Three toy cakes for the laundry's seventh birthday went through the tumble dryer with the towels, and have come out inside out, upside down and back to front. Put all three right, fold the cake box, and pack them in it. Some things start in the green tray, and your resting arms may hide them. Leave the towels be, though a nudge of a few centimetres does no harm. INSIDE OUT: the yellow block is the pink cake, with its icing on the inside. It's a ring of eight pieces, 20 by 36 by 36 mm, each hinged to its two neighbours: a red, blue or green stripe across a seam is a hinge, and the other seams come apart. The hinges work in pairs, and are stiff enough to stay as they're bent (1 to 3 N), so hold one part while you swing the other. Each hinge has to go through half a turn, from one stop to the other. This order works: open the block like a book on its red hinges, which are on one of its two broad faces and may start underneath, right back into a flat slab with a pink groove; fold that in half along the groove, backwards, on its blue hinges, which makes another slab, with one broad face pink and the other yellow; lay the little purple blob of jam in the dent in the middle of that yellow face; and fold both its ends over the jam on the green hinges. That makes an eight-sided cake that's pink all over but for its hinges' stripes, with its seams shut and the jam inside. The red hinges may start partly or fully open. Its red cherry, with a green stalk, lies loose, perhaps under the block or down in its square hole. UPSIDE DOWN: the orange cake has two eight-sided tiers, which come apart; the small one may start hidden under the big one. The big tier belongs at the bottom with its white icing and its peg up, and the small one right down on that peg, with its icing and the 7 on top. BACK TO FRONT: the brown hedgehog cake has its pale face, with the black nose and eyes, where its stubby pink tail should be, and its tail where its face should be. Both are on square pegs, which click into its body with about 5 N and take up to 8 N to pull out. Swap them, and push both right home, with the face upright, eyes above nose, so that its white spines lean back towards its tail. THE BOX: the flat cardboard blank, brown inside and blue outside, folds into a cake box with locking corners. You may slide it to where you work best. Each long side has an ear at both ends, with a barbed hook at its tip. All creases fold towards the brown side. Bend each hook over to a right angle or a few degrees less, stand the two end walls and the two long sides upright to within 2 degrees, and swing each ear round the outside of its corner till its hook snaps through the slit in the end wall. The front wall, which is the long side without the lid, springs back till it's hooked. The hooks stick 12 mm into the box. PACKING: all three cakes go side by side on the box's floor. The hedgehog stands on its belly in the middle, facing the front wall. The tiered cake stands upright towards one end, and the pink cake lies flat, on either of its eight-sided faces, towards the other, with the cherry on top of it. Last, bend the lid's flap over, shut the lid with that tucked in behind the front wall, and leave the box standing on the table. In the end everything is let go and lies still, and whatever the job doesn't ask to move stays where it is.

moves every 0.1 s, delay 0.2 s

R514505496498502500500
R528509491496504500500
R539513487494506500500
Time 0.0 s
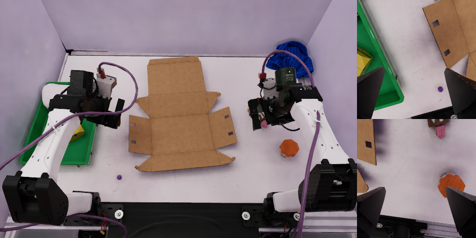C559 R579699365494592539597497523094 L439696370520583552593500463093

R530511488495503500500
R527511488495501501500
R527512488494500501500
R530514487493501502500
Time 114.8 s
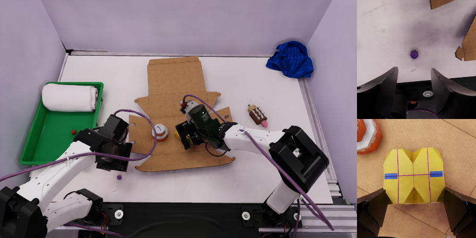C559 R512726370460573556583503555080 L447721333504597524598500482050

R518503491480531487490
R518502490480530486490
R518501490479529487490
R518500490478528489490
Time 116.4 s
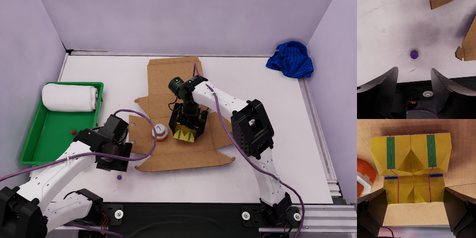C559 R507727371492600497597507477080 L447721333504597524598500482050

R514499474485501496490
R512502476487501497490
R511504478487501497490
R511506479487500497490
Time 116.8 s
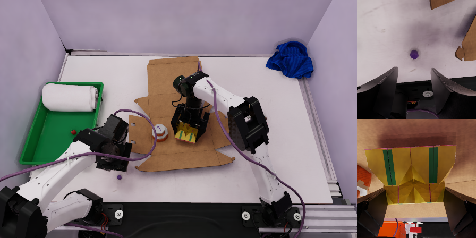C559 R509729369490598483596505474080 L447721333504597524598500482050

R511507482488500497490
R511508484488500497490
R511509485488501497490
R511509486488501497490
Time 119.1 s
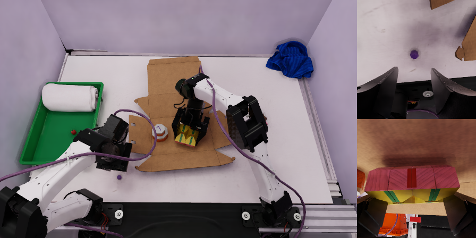C559 R509731367486595474596507474080 L447721333504597524598500482050

R511510487492500494490
R511510487492500494490
R511510487492500494490
R511510487492500494490
R511510487492500494490
R511510487492500494490
R511510487492500494490
R511510487492500494490
R511510487492500494490
R511510487492500494490
R511510487492500494490
R511510487492500494490
R511510487492500494490
R511510487492500494490
R511510487492500494490
R511510487492500494490
R511510487492500494514 L499511498
R511510487492500494514 L498522497
R511510487492500494513 L498529497
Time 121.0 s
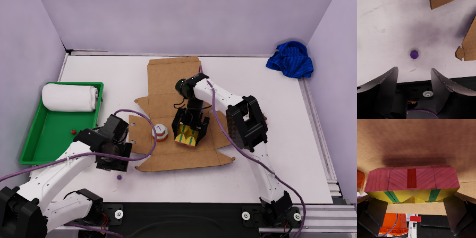C559 R509731366486595473596507474080 L447721333504597524598500482050

R509503490494500495500 L499529500
R506481496498500497500 L502522506503500498500
R506466496499500497500 L504519508503500498500
R506462497 L504514508
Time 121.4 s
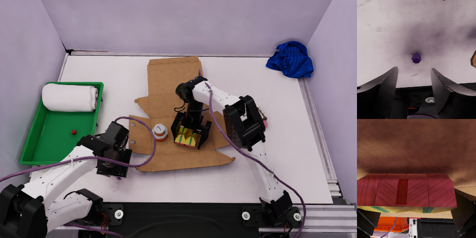C559 R510735364489594468596502473092 L445730330503598522598501482050

R508451500503497500500 L504509506
R512444501507495501500 L503504505
R512449501508495502500 L502502504
R516449503514491504500 L501503502
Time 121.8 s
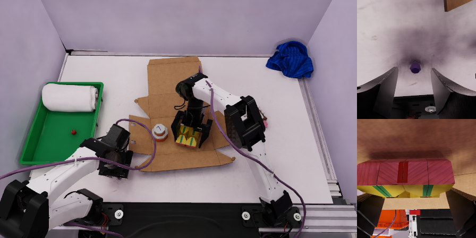C559 R511730363490593465597500475092 L446733331504597523598501482050

R521452506519488507500 L501503501
R526459507523485508500 L501503501
R528467509525484510500 L501503501
R526474515528483511500 L501502501
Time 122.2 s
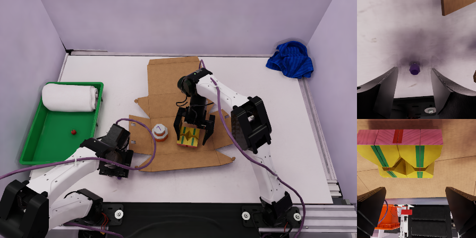C559 R515720361490596472599506485092 L446733331504597524598500482050

R525478519529483511500 L501502500
R524479522530482511500 L501502500
R522479522530482512500 L501502500
R522478523530482512500 L500502501
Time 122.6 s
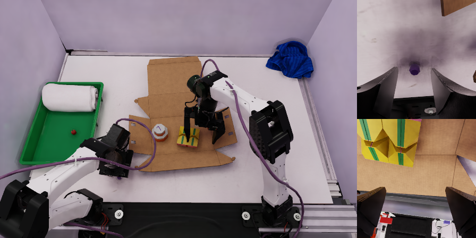C559 R522717359486598485599514501092 L446733332504597524598500482050

R522478523531482512500 L500502501
R521477523531482512500 L500502501
R520477523531482512500 L501502500
R519476523531482512500 L501502500
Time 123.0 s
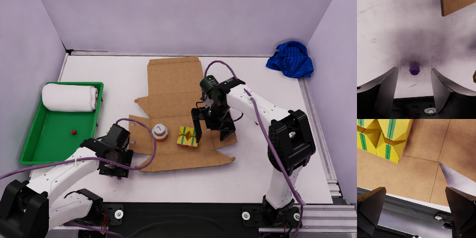C559 R530715360478597502595522521092 L446733332504597524598500482050

R519476524531482512500 L501502500
R517476522531481513500 L500502500
R516475521531481513500 L500502500
R515474521531480513500 L500502499
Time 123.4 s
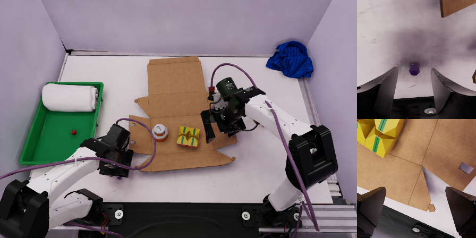C559 R538714361468593517589522540092 L446733332504597524598500482050

R514473521531480513500 L500502499
R514473521531479513500 L500502499
R514473519531479513500
R507475517525484511500
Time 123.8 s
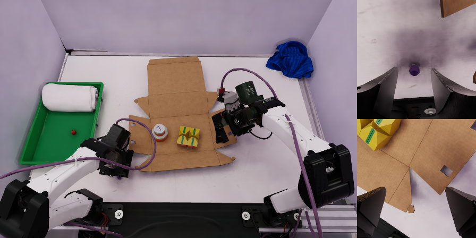C559 R545712363456585529579520558092 L446733332504597524598500482050

R505475516524484510500
R504475515523485509500
R506476513522486509500
R505477511519490508500
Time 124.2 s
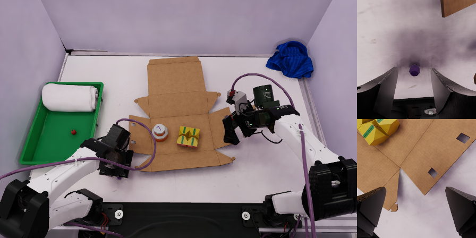C559 R550710364444575536567515573092 L446733332504597524598500482050

R502476511518490507500
R501477510518491507500
R504478510518491507500
R506478509518492507500
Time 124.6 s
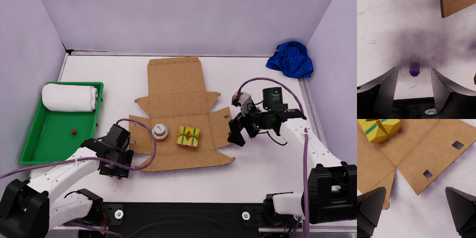C559 R553709365438569538561511579092 L446734332504597524598500482050

R506477509518491506500
R502478509516493505500
R499480508513494504500
R497481507511496503500
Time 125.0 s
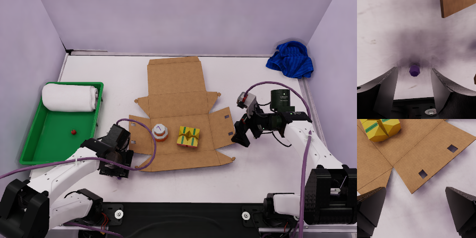C559 R555708366433563539556507583092 L446734332504597524598500482050

R498482507509497503500
R499482507509499503500
R499482507508499503500
R499483507508500503500
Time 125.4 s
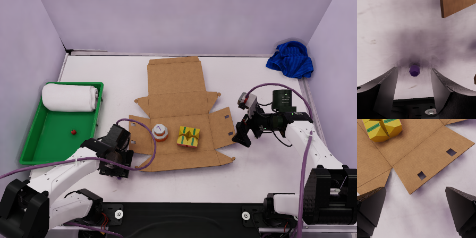C559 R555708366432562539553505585092 L446734332504597524598500482050

R499483507508500503500
R500483507508500503500
R500483507508500503500
R500483506507500503500
R500483507507500503500
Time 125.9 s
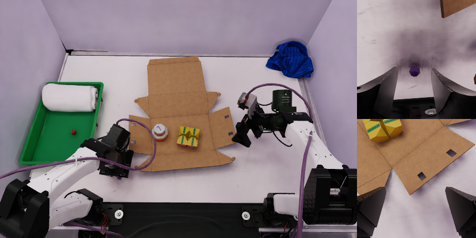C559 R555708366431561539552504585092 L446734332504597524598500482050

R499483506508500502500
R499483507508500502500
R500483506507500502500 L500500500500500500460
R500483507507500502500 L500500500500500500460
R500483507507500502500 L500500500500500500460
R499483507507500502500 L500500500500500500484
R500483507507500502500 L500500500500500500484
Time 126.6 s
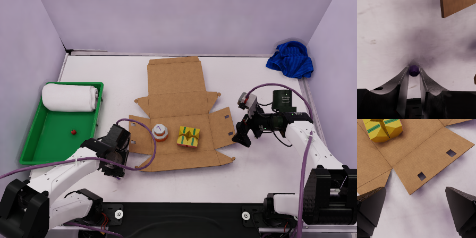C559 R555708366431561539552504585092 L446734332504597524598500482016

R500483507507500502500 L500500500500500500484
R500483507507500502500
R499483507507500502500
R500483507507500502500
R500484507507500502500
R500484507507500502500
R500484507507500502500
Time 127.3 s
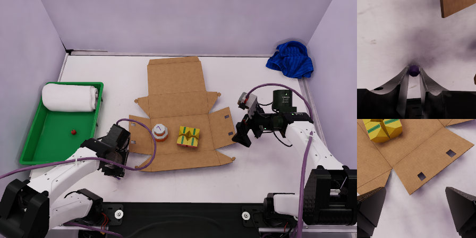C559 R555707366431561539552504585092 L446734332504597524598500482016

R499484506507500502500
R499485506507500502500
R499485506507500502500
R499486506506500502500
R499487506506500502500
R499487506505500502500
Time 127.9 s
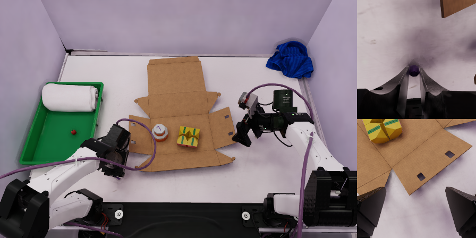C559 R555707366431560540552503585092 L446734332504597524598500482016

R499487506505500502500
R500487506505500502500
R500487506505500502500
R499487506505500502500
R499487506505500502500
R499487506505500502500
R499487506505500502500
R499487506505500502500
R500488506505500502500 L500478500
R500489505505500502500 L500455500
R500491505504500501500 L506435504
R500493504 L512422510
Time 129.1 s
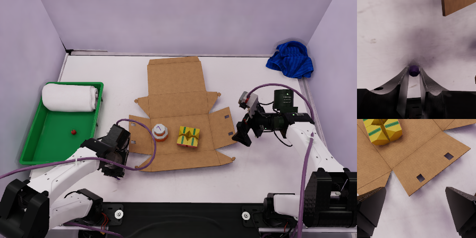C559 R555705367430558541552502585092 L446731331503598522598501482016

R500495503 L521441510500501500490
R500495503 L527463508497501502490
R500495503 L531482509495501503490
R500495503 L533489515497499502490
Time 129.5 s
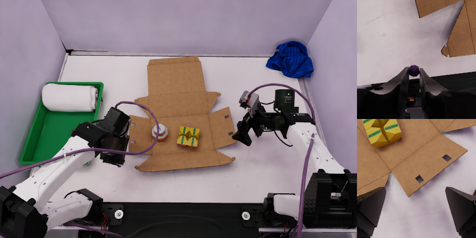C559 R555705367430558542552501585092 L451713336507596527598499480016

R500495503 L536488523
R500495503 L539488527503497499490
R500496503 L542490529504498499490
R500496502 L544490530504498499490
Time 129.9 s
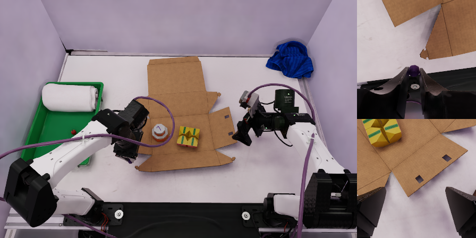C559 R555705367430558542552501585092 L461711339505598520597500476016

R500498501 L545490531505499498490
L546490532505499498490
L545490531505499498490
L545490531505499498490
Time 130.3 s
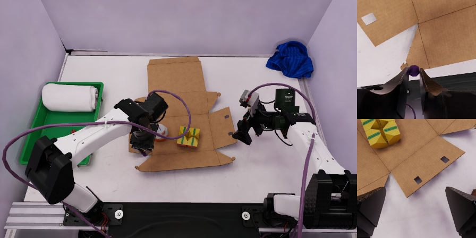C559 R555704367430557543552500585092 L474711346504598519597501474016

L545490529505499499490
L544490528504499499490
L542490527503499500490
L540491526
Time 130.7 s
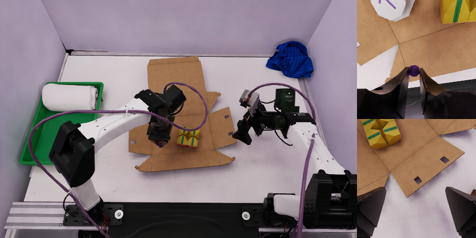C559 R555704367430557543552500585092 L488711355506598521596500473016

L537492523502499501490
L533492519
L526492514
L519496510501499501490
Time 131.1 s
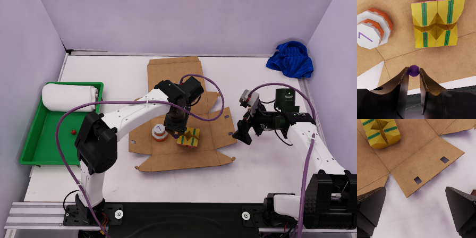C559 R555704368430557543552500585092 L503711364507597522596499471016

L514499508
L511502506
L511502506
L511500505
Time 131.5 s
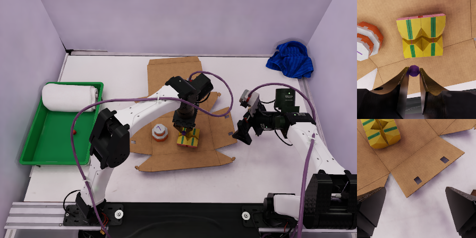C559 R555704368430557543552500585092 L508713367507598521596500471016

L511498505
L511497506503499499490
L511497506503499499490
L511497506503499500490
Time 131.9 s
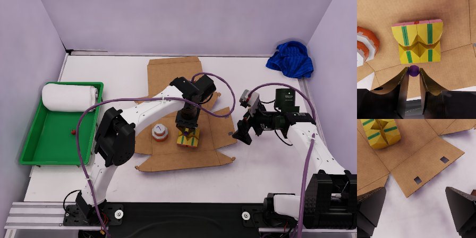C559 R555704368430557543552500585092 L509715368506598520596500470016

L510496506503499499490
L508494505503499499490
L505493503503499500490
L505492503503499499490
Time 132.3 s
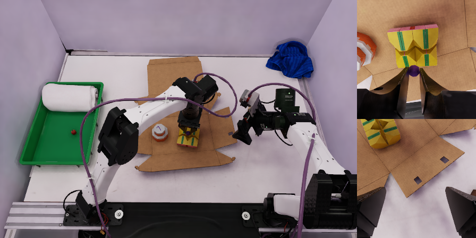C559 R555704368430557543552500585092 L511717369506598520595500470016

L505492503503499499490
L505492503503499499490
L505492503503499499490
L505492503503499499490
L504493502503499500490
L503495501
hold
L498500500
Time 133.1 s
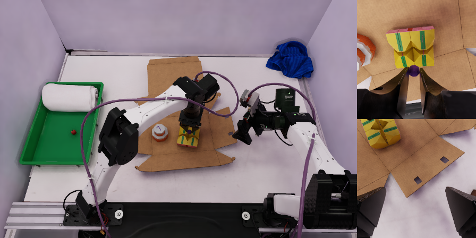C559 R555704368430557543552500585092 L513715369507597523595500470016

L497501500
L498501500
L498501500
L498501500
L498501500
L498501500
L498501500
L498501500
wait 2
